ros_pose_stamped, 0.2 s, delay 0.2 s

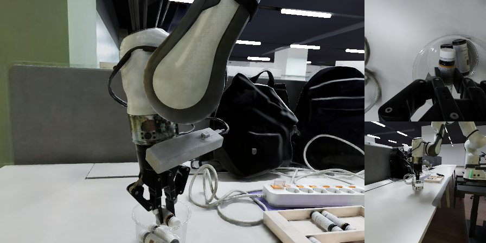R 456 325 67, 10 -15 -98, -44 88 -18, 23. Camera 42 381 311, 97 -20 -13, -20 -98 4
pose: {position: {x: 0.4557, y: 0.3248, z: 0.0668}, orientation: {x: -0.227, y: 0.970, z: -0.084, w: 0.031}}
gripper: {position: 0.0232}

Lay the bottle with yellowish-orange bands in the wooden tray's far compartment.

pose: {position: {x: 0.4444, y: 0.2577, z: 0.1335}, orientation: {x: -0.275, y: 0.959, z: -0.061, w: 0.014}}
gripper: {position: 0.0003}
